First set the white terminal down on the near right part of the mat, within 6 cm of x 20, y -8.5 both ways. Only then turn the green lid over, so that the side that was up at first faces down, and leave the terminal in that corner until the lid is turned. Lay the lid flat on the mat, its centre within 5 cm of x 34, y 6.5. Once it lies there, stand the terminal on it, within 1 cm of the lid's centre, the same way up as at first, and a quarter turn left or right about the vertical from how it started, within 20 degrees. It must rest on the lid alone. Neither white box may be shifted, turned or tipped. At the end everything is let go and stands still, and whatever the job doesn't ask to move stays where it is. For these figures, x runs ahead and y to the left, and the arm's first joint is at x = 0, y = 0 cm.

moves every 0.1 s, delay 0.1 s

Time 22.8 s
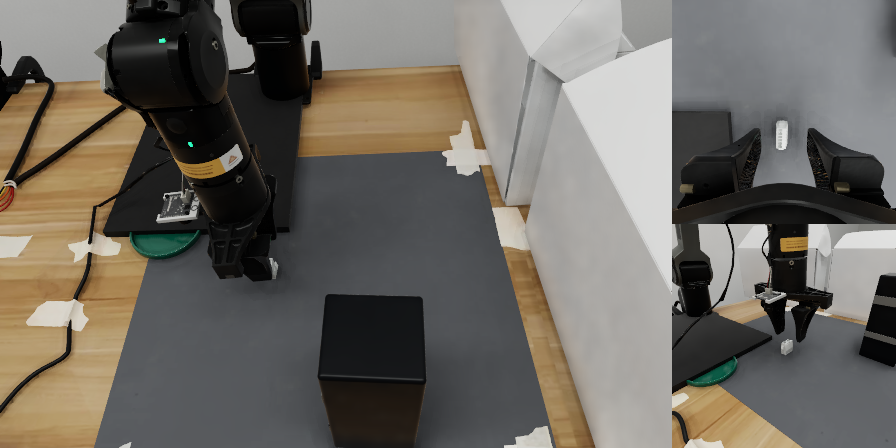C550 R477600323513599499501499400042

hold
hold
hold
hold
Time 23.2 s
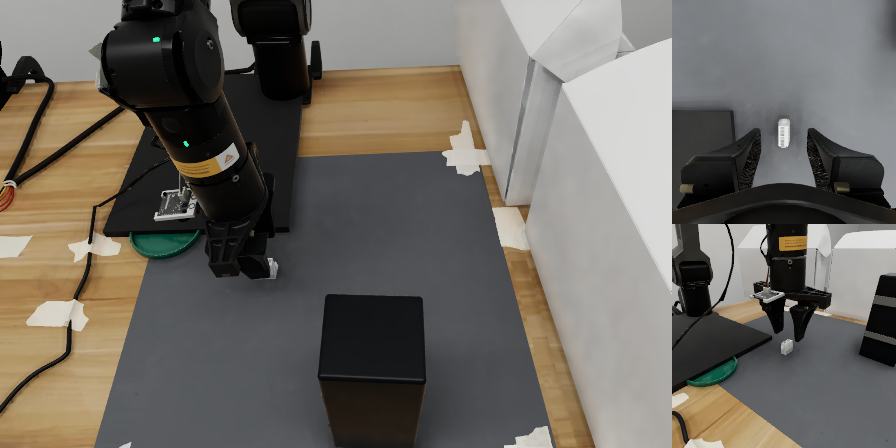C550 R476600323514599500500500400042

R500508500500500500495
R499516500500500500495
R499522500
R499525499
R499517498499499501492
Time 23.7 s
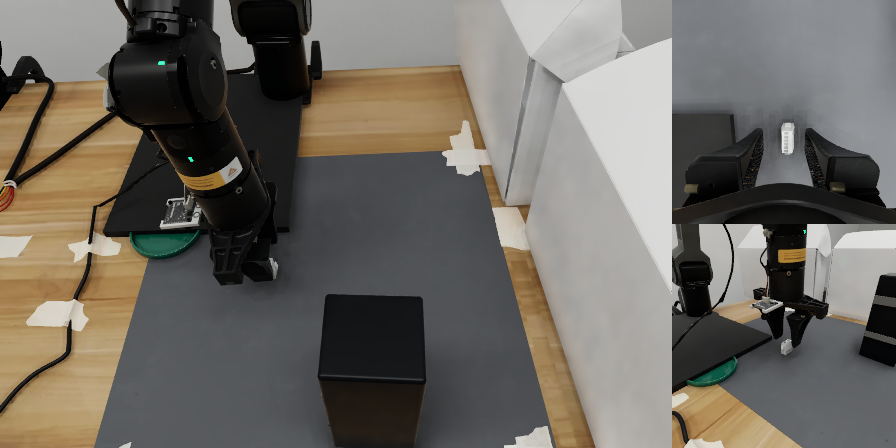C550 R476604324514599502499503400038

R499509498499499501492
R500503499
hold
hold
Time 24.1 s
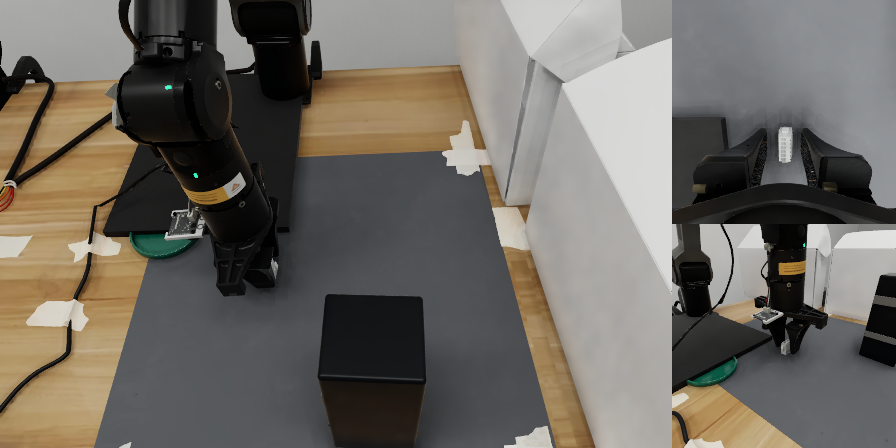C550 R476607323514599502498502400031

hold
R500502500499499500477
R500501500499499500477
R500500500499499500490
hold
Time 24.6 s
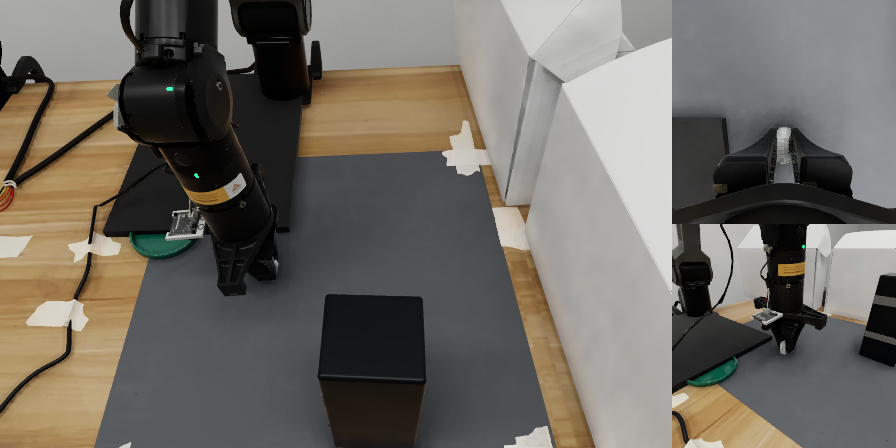C550 R476607324514599502498502400012

hold
hold
R500491500499500500488
R500482500
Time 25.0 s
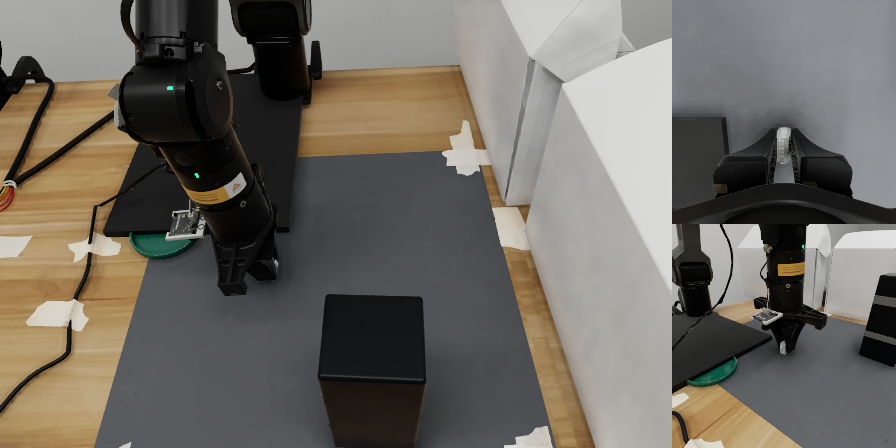C550 R476607324514599502499502400012

R493474515
R486469529
R476477551
R470488566
